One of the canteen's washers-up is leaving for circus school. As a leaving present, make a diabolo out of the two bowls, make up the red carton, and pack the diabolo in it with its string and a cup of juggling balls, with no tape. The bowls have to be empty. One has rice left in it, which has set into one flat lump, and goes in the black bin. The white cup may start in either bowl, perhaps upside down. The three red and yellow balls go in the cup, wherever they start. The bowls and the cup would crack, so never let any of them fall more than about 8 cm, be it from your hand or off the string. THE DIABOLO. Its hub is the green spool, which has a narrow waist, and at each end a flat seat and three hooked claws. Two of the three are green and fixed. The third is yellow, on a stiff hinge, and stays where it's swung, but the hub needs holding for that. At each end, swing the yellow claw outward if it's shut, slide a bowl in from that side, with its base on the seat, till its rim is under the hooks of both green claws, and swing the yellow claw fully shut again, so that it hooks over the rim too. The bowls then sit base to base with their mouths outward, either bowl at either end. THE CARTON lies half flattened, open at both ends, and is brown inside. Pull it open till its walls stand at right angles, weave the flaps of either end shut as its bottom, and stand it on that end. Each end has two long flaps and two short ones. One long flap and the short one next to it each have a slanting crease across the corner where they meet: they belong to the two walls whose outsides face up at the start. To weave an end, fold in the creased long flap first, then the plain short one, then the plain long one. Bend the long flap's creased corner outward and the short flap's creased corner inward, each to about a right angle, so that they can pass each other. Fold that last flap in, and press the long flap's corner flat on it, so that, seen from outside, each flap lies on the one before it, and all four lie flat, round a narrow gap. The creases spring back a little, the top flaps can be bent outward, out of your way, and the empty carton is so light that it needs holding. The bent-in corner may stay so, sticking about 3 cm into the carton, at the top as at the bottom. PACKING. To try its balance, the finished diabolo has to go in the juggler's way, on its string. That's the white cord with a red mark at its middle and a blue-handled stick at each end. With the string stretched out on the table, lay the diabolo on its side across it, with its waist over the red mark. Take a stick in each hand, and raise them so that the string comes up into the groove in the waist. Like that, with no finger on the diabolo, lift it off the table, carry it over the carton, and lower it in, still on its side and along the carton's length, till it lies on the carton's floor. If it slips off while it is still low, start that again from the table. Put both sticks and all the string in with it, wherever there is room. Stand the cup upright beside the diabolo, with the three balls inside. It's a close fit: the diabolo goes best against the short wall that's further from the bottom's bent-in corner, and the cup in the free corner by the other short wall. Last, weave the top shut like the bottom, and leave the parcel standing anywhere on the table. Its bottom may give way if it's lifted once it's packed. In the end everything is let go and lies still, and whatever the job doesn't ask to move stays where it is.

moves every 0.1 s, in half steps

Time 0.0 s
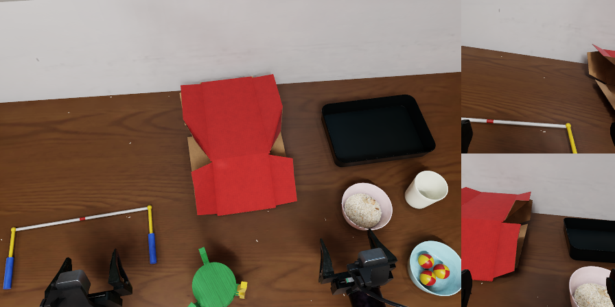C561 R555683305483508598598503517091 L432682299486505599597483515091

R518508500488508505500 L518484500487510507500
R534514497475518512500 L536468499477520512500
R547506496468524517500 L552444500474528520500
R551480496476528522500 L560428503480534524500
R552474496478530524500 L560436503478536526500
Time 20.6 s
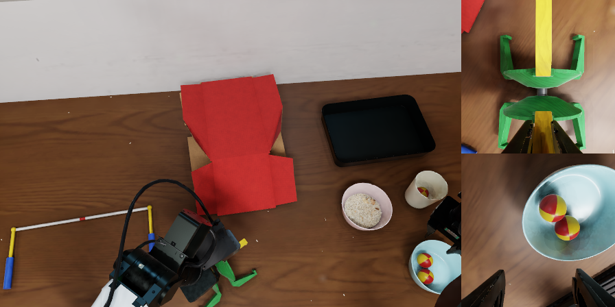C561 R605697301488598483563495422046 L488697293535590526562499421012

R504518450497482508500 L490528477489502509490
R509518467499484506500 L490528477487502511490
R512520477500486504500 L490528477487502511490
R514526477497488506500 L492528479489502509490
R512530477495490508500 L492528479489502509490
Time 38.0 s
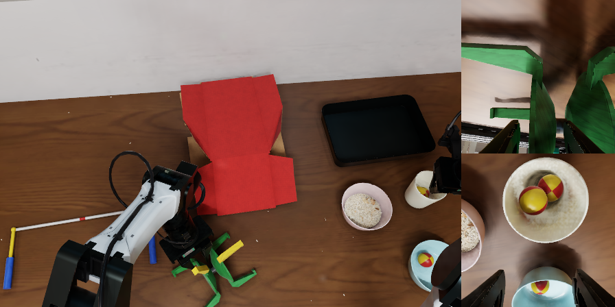C561 R614692328498600503599502483046 L483714295525590464578503562029

R501498420514446503500
R497504419514444503500
R495504421518444502500
R495504423520444502500
R494510427520446500500
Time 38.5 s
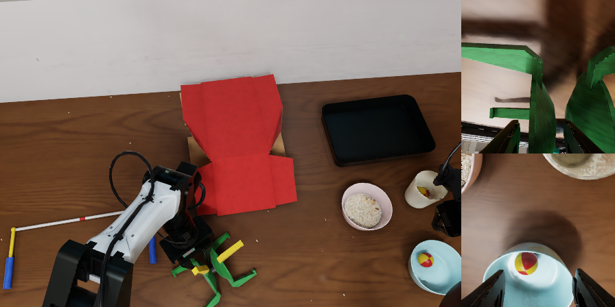C561 R614698312493600507599506515046 L483714295525590464578504562029

R495514437518450500500
R494510449516458499500
R497508462516466499500
R498504472516472499500
R498502476514478499500
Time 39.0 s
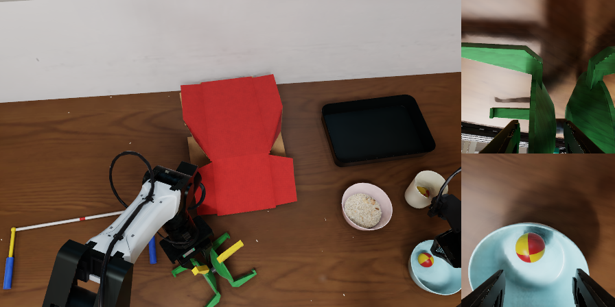C561 R613705302490599510593506537046 L483714295525590464578504562029

R500498480512482499500
R501494484512486497500
R503492488512490497500
R501492488512490497500
R501492486512492499500
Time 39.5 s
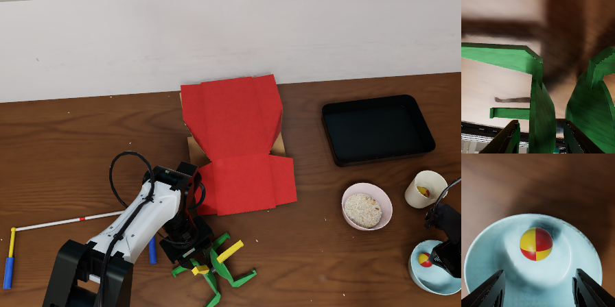C561 R613708299489599511589505545046 L483714295525590464578504562029

R501492486510492499500
R503488492510496499500
R504484496510498497500
R504482498510500497500
R504482498510500497500
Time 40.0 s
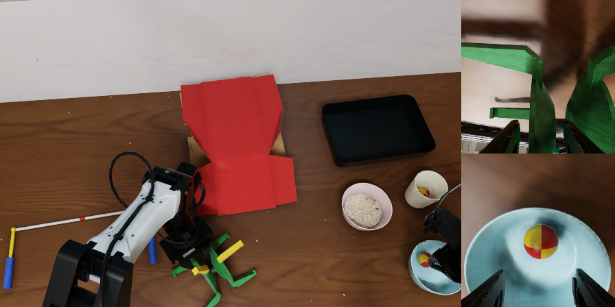C561 R613709298488599511587505548046 L483714295525590464578504562029

R504482500508502499500
R504482500508502499500
R504482500508502499500
R504482500508502499500
R504482500508502499500
R504482500508502499500
R504482500508502499500
R504484500508502499500
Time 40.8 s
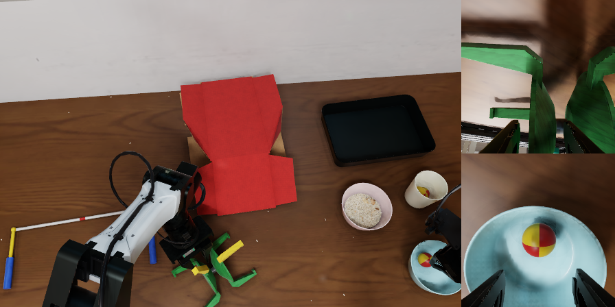C561 R613708298489598514588503548046 L483714295525590464578504562029

R502490500
R500496500
hold
hold
R496522500500514500500
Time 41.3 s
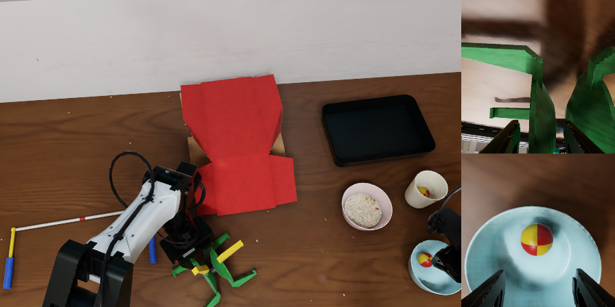C561 R614707299489598516588502548046 L483714295525590464578504562029

R492542503500526500500
R488540499498526504500
R486536499496524504500
R492534505498520502500
R490538505496518502500
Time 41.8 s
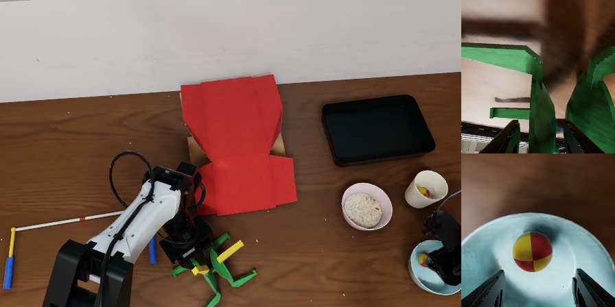C561 R614714299492598519593500537046 L483714295525590464578504562029

R488532503496514504500
R486532501494508503500
R488532501494506503500
R488534503494502503500
R490536501492502505500
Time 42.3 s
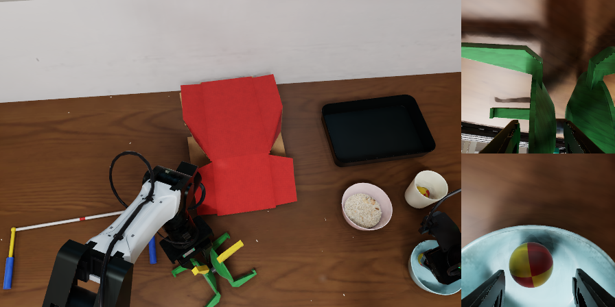C561 R613717300494598521595499532046 L483714295525590464578504562029

R488538501492502505500
R488536501492502505500
R488528499492502503500
R488524497492500503500
R490520497494500503500
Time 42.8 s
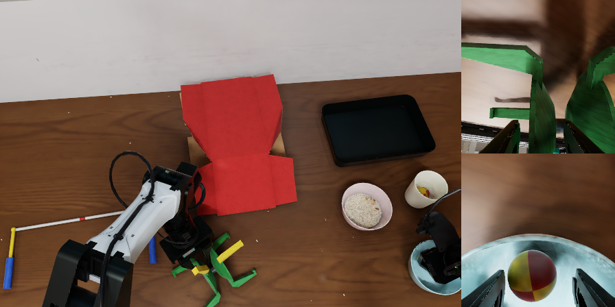C561 R613720300493598520595500531046 L483714295525590464578504562029

R490520497494500503500
R490518497494500503500
R490518497494500503500
R490518497494500503500
R490518497494500503500
R492518497494500503500
R492518497494500503500
R492516499494500501500
R492514499
R494512499
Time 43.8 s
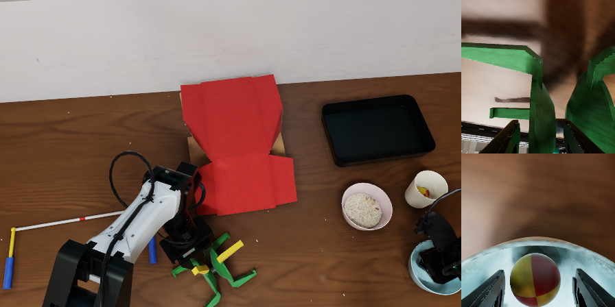C561 R612721300492598520595501532046 L483714295525590464578504562029

R494512497494502501500
R496512498
R496512498
R496512498
R496512498
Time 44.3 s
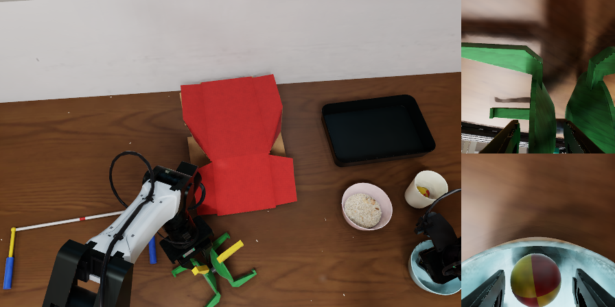C561 R612721300492598519595501531046 L483714295525590464578504562029

R496512498
R498510498
R500506498
hold
hold
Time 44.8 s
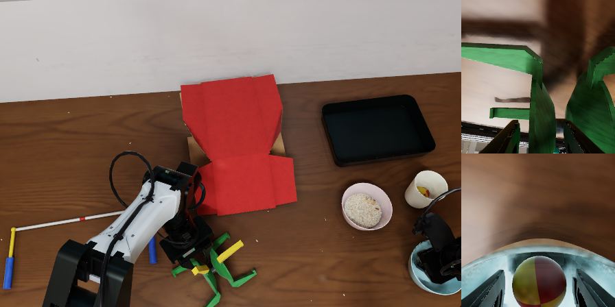C561 R611722300492598517595502531046 L483714295525590464578504562029

hold
R500500500500500500477 L500500500500500500470
R500500502500500500477 L500500500500500500470
R500500502500500500488 L500500500500500500486
R500500502500500500490 L500500500500500500485
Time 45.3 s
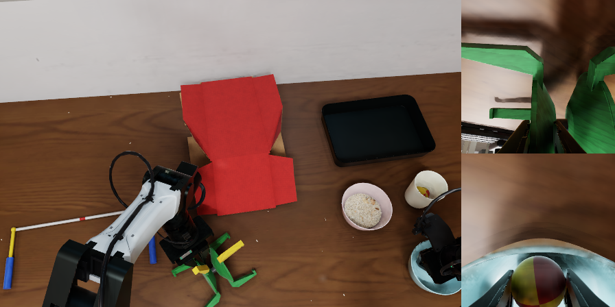C561 R611722299492598517595502531033 L483714295525590464578504562015

R500500502500498500490 L500500500500500500485
R500500502500498500490
L502476498502504496490
L504452498504510494490
R500470496 L508448501511516489490
R503440494 L515450511522524482490
R510416497 L519452514526526478490
R529392517511502489490 L521452514528528476490
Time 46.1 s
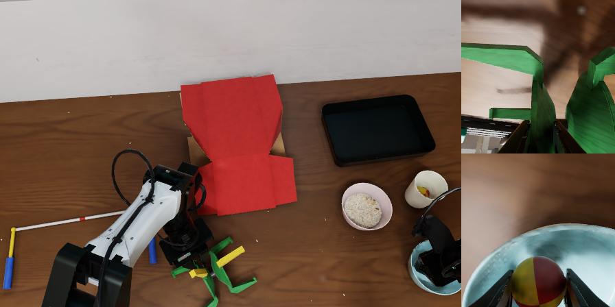C561 R608717296486598511595510531033 L483711293524589462584500555015

R534380525513504485490 L521454512528530474490
R530386525513504487490 L521458510526530474490
R527390532509510487490 L520458506526530474490
R524394542507514489490 L520460504524530474490
R522396548507518489490 L518462500524530476490
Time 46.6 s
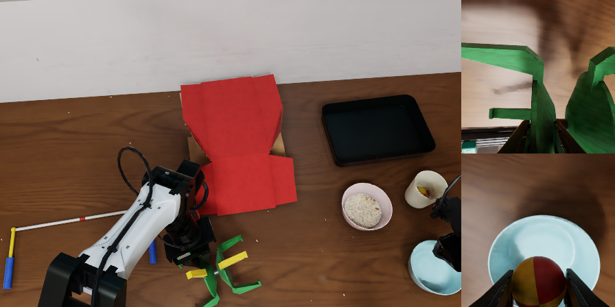C561 R611699301490599513596506528033 L486708294528590468591486540015

R519410560503522490490 L518462498524530474490
R518424566499528492490 L518462498524532474490
R518440568497530494490 L518462498522530476490
R520452572495534494490 L518462498522532476490
R519458578495538494490 L518462498524532474490
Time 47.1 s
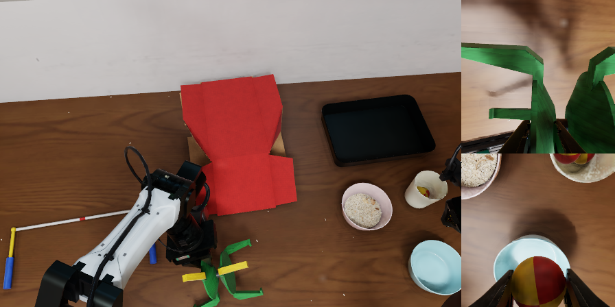C561 R613687315494599510599504515033 L488707293533590471594473522015

R519466578495538494490 L518462500524530474490
R519480578495540494490 L520460498524530474490
R520492576495540494490 L520460498524530474490
R518500572495538494490 L518462498522530476490
R514496547499528494490 L514464497518522479490
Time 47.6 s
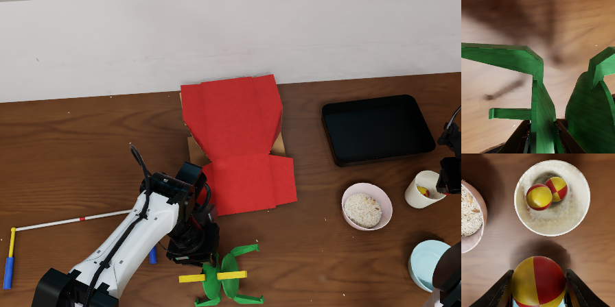C561 R614687330497600504600503497033 L490705293537589473593463506015

R515500535501524494490 L514466499518520481490
R516500529501520494490 L514466499518518481490
R514504529501516494490 L514464499518518481490
R510508525500514496490 L514466497515516483490
R508504521500512496490 L514466499513514483490
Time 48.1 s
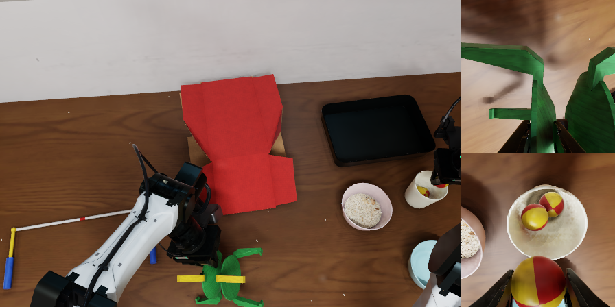C561 R614692336498600501599502485033 L491704292540588474591458495015

R510496519502510496490 L512468499513512485490
R510494519503508494490 L512468499513510485490
R510494519502508496490 L512468499513510485490
R509496517502508496490 L512466499513510485490
R509496515502508496490 L510466499511508487490
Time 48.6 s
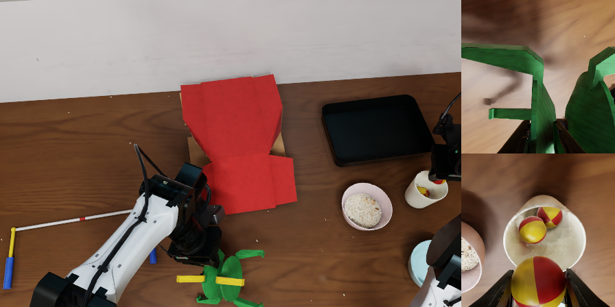C561 R615694338499600501598501481033 L491704292541587474589455490015

R507492509502506496490 L510468501511508487490
R509488509 L510468501511506489490
R509484507 L510468501511504489490
R509484507 L510468501509504489490
R508486505 L508468501509504489490
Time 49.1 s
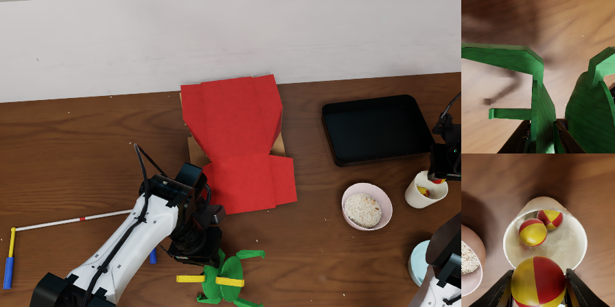C561 R615695339499600501598501480033 L491704292541587474588455489015

R508486505 L508468501509504491490
R508486505 L508470501509504491490
R508486505 L508470501509504491490
R508486505 L508470501509504491490
R508486505 L508470501509504491490
R508486505 L508470501509504491490
R508486505 L508470501509504491490
R508488505 L508472503509502491490
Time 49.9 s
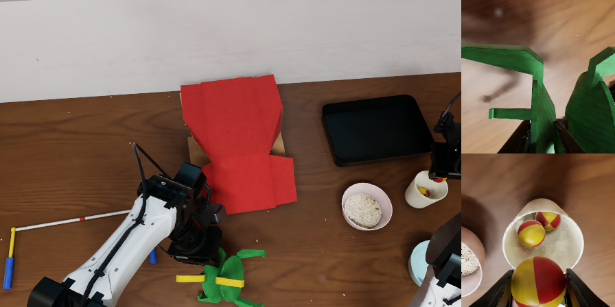C561 R615694340500600502598500479033 L492702292543587476587453487015

R506492503 L508480501507502493490
R504498500 L504490500
L502496500
hold
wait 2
R502522496
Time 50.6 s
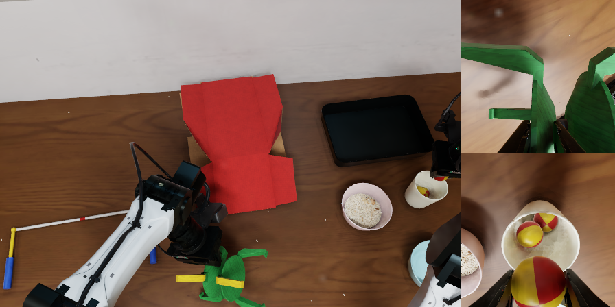C561 R616693340501600503598500479033 L492700292545586477586452485015

R502544496
R501560492
R497556486
R497548488
R497546488
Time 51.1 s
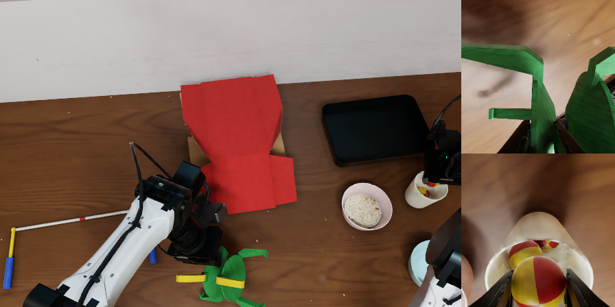C561 R616703341501600502598500479033 L493700292545586477586451485015

R497530488
R497510488
R499498492500500500514
R501498492500500500508
R501498492
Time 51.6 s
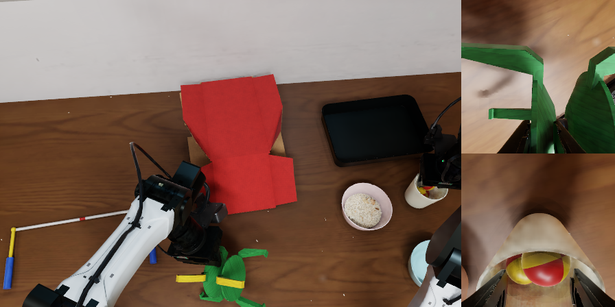C561 R616707340500600501598500479042 L493700292545586477586451485015

R501498492
R499498494
R499498494
R499498494
R499464494502500498500
R499432494
R495402494510498497500
